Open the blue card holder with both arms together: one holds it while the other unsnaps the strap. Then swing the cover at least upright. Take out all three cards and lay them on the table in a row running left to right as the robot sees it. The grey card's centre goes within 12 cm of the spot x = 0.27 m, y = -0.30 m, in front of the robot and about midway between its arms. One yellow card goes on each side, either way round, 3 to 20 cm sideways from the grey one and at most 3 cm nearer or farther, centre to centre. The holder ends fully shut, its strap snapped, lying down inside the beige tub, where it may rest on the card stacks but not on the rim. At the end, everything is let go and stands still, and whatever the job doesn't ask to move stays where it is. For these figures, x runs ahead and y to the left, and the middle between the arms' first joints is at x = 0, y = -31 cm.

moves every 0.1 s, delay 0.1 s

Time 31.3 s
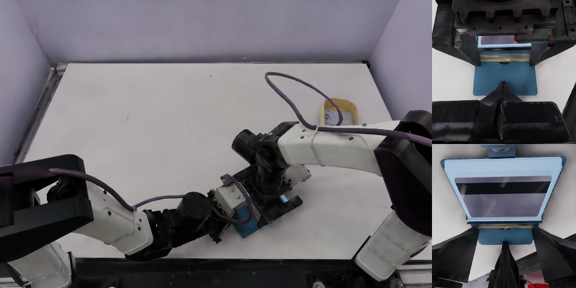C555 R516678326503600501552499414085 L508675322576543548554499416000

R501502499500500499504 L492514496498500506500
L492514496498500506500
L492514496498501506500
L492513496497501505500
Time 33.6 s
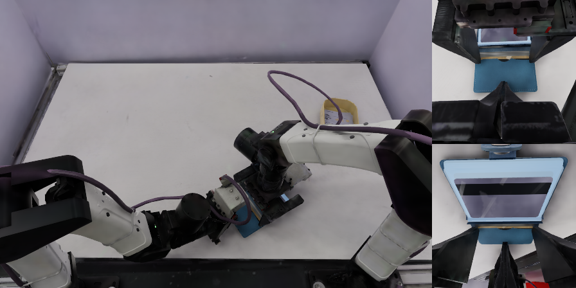C555 R518678327502600500553499415085 L507675321576543549554499416000

R532470511499496497500 L495512498498501505500
R532465514500494499500 L495512498498501505500
R521463534503485498500 L495512498498501505500
R512462555507476497500 L495512499498501505500
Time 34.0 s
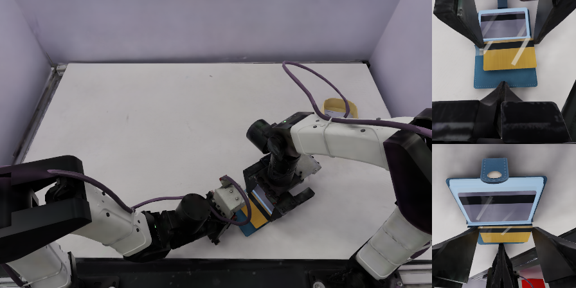C555 R527675331506600496555494417085 L507675321576543548554499416000

R483466570509466499500 L495512499498500505500
R468477573508459500500 L495512499498500505500
R458485564506456498500 L495512499498500505500
R452486557506454497500 L496512499498501505500
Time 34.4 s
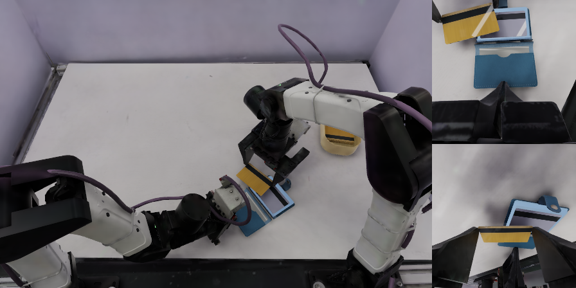C555 R521671354508600506578498437085 L507675321576543548554499416000

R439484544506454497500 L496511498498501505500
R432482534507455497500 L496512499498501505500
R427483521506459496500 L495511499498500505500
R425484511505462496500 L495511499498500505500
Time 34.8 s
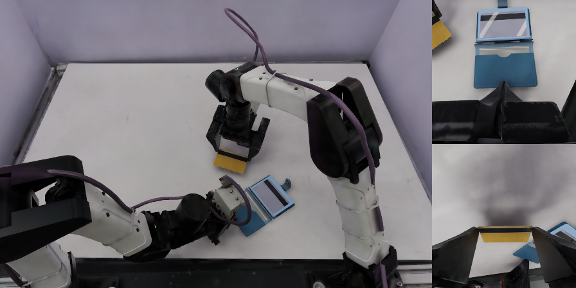C555 R501672367507599516597497475085 L507675321576543548554499416000

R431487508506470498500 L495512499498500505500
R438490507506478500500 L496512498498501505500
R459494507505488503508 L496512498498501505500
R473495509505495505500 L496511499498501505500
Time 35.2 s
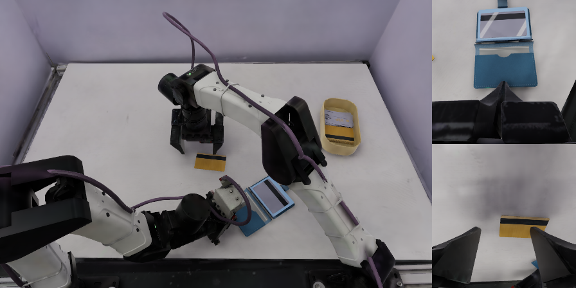C555 R479675370503597523600497501078 L507675321576543548554499416000

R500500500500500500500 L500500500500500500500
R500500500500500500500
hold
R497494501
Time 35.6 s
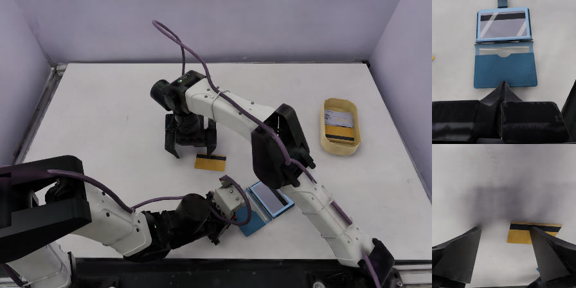C555 R479678369505597522600494502078 L507675321576543548554499416000

R497494501
R497494501
R497494501
R497494501
R497494501
R497494501
R501489498499500500500
R505484494498500498500
R501478498499500500500
R497473500500500502500
R497468505502503506514
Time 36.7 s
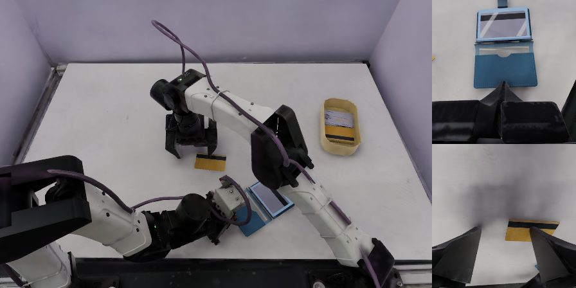C555 R479676369506598521600493502078 L507675321576543548554499416000

R501467505503505508505
R514473500501507508507
R523471499501509510500
R520466501503510512508
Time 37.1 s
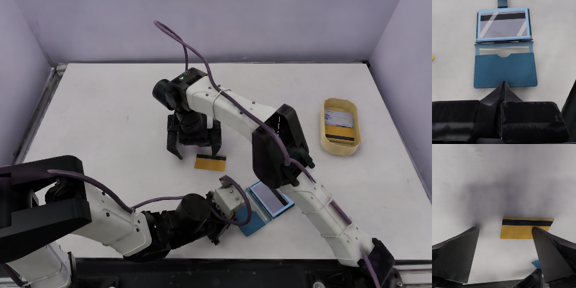C555 R485677367510598517599490499087 L507675321576543548554499416000

R515467503504511513505
R503475504504509512500
R496483502502508511500
R491486504503505510500
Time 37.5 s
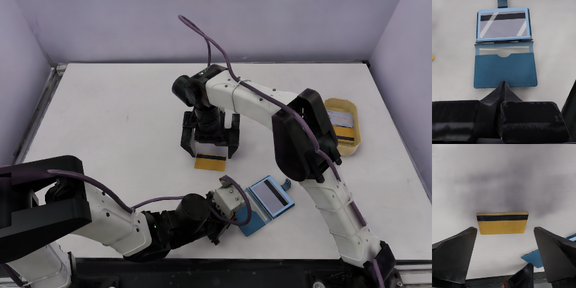C555 R492675366509598515599493490091 L507675321576543548554499416000

R490486505503503509500
R493486503503502507500
R495484502502502507500
R495484501502502506500
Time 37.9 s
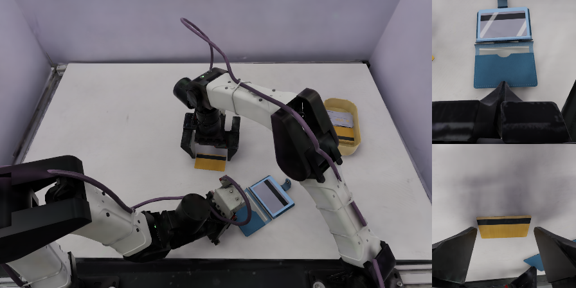C555 R492677366508599515599494489091 L507675321576543548554499416000

R495482501502502506500
R494480503503502507500
R494480503503502507500
R494479503503502507500
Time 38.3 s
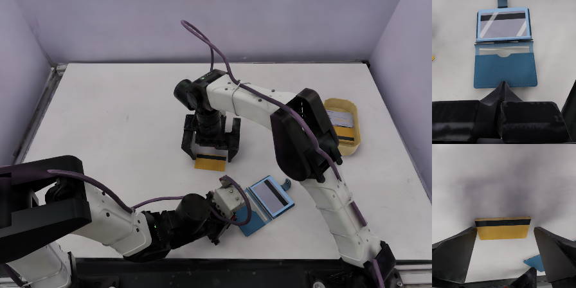C555 R492678366508599515599493489091 L507675321576543548554499416000

R494479503502502507500
R494480503502501506500
R495482503502501505500
R496488502502500503500
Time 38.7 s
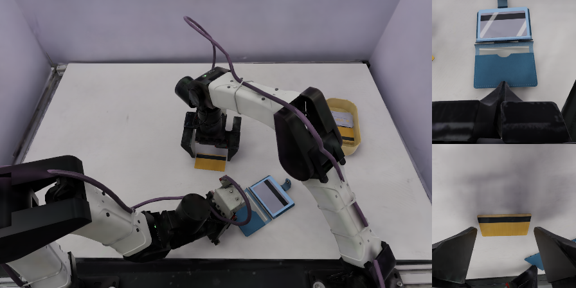C555 R491674366504599516599498487091 L507675321576543548554499416000

R497494501
hold
R499502500
R499502500
